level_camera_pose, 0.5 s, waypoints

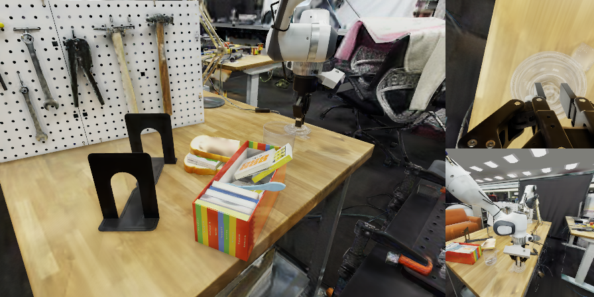R 266 358 838, 1 100 0, -52 1 -85, 24. Camera 392, 0 48 88, 100 1 0
R567589460501600500448501415024

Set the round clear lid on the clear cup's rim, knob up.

R566591460499600500447500415000
